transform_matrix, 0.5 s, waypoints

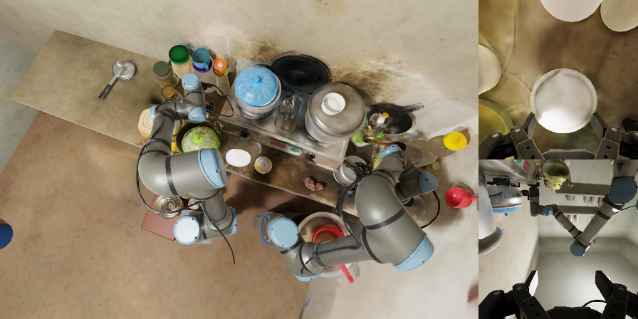R 221 -435 288, 20 93 32, -97 23 -6, 87. L 586 194 52, 0 0 -100, 1 -100 0, 84. Camera 73 -14 1192, 23 0 -97, 2 -100 0
right matrix: 0.129 -0.971 0.201 0.221 0.298 0.231 0.926 -0.435 -0.946 -0.060 0.319 0.288; gripper: 0.087
left matrix: 1.000 0.007 0.002 0.586 0.007 -1.000 -0.004 0.194 0.002 0.004 -1.000 0.052; gripper: 0.084

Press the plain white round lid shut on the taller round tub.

right matrix: 0.128 -0.972 0.199 0.221 0.297 0.229 0.927 -0.435 -0.946 -0.059 0.318 0.288; gripper: 0.088
left matrix: 1.000 0.007 0.011 0.584 0.007 -1.000 -0.001 0.194 0.011 0.001 -1.000 0.057; gripper: 0.088
